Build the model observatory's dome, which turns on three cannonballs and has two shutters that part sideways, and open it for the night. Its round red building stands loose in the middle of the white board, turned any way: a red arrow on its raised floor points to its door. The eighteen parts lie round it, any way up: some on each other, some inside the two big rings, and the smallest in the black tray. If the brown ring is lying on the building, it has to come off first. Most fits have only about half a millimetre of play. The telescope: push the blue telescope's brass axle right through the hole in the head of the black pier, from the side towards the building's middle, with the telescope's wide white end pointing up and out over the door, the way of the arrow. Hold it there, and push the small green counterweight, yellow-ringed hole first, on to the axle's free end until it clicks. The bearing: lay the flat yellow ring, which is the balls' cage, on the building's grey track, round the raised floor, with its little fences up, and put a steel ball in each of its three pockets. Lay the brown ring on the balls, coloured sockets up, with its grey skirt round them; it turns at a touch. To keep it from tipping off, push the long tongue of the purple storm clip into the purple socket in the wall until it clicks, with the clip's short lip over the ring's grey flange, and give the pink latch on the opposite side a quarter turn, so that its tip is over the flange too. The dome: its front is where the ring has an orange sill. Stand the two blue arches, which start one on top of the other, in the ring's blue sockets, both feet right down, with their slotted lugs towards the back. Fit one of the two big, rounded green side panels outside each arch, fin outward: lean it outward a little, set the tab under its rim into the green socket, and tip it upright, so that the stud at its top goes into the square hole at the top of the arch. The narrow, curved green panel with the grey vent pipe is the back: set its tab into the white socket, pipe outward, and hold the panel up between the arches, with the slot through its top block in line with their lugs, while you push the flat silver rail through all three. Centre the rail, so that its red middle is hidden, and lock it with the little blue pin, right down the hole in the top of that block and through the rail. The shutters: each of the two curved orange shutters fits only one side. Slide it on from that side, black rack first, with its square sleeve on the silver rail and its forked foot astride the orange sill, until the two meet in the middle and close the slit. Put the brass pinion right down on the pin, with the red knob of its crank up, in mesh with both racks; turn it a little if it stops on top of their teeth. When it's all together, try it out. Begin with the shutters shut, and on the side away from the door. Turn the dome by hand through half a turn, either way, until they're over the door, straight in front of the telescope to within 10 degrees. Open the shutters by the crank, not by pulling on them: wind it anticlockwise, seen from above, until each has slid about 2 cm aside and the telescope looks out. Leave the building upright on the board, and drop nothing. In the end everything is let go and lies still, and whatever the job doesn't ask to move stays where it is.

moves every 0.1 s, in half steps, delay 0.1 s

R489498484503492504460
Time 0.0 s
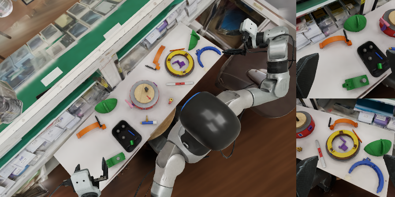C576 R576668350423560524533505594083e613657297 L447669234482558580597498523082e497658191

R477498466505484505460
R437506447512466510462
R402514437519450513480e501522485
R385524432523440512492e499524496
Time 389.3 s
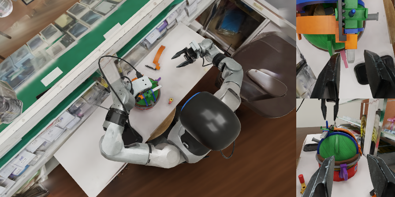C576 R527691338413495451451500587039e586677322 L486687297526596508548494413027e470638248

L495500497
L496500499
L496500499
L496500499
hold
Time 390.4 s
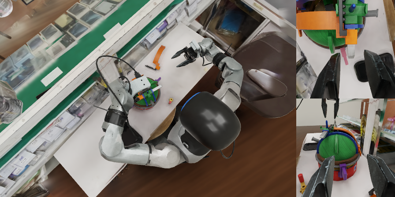C576 R527690339413499450450498587039e586675323 L485686296526596508548494413027e470637248

R481488520542490455500
R477492521547490448500
R477498521549490448500
R480506522549490446500
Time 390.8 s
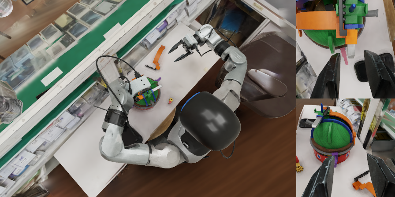C576 R523686343420533450443487582039e584665327 L485686296526596508548494413027e470637248

R482514524549490446500
R485522527548490444500
R485526529548490444500
R485534529548490444500
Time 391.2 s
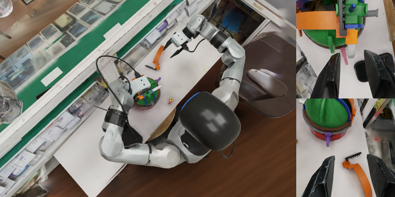C576 R518686347440569460432482572039e577657330 L485686296526596508548494413027e470637248

R488540531549488446500
R488546533551486445500
R486550535553486447500
R487558539553486449500
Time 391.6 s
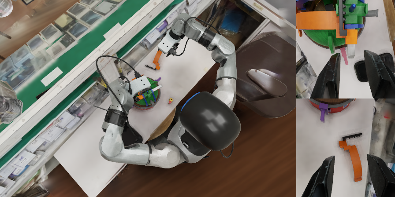C576 R514692350469593479420486558039e566654332 L485686296526596508548494413027e470637248

R489564541553486449500e428494496
R489566541550486454500e429500491
R492566542547488458500
R500566541537492469500
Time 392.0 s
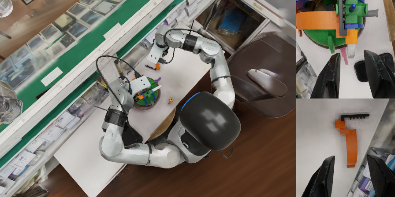C576 R510704354497600505411495546039e554654332 L485686296526596508548494413027e470637248

R500556541532494478500
R504542532522496486500
R505532526515498491500
R504514520507500497500
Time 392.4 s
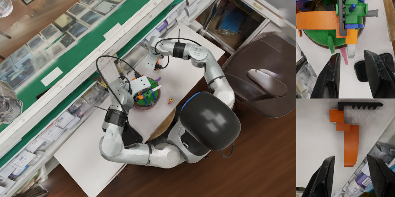C576 R510715358510598520409501541039e547659329 L485686296526596508548494413027e470637248

R500504512
R500498508
R499496506
R499496506
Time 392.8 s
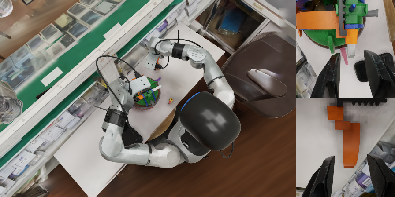C576 R510716359510597521409501541039e546660329 L485686296526596508548494413027e470637248

R499496506
R499496506
R499496504
R498496502
hold
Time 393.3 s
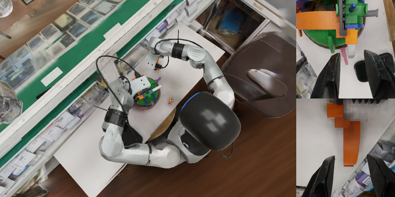C576 R510716360511597522409501541039e545660329 L485686296526596508548494413027e470637248

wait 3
R501512506502500500500
R502522510504502499500
R504528511
R508528511
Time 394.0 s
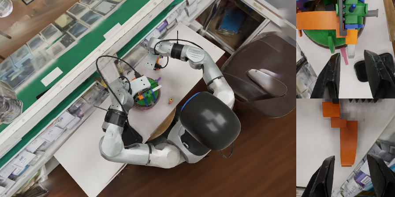C576 R509718361510597524409500541039e545661328 L485686296526596508548494413027e470637248

R508524509
R507520507
R507514503
R506514501
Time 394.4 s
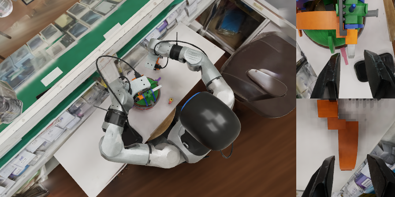C576 R510721362510596524409499541039e543663327 L485686296526596508548494413027e470637248

R506516501
R507518503
R507518503
R507514503
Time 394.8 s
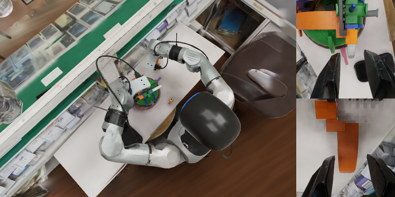C576 R510723363510597524409499541039e542664327 L485686296526596508548494413027e470637248

R506510501
R506506501
R506506499
R506506499
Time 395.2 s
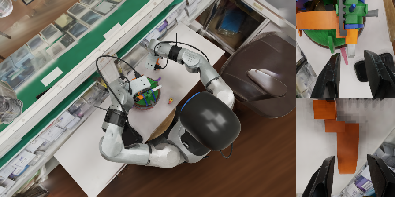C576 R510724363510597524409499542039e542664326 L485686296526596508548494413027e470637248

R506506499
R504504499
R504502499
hold
hold
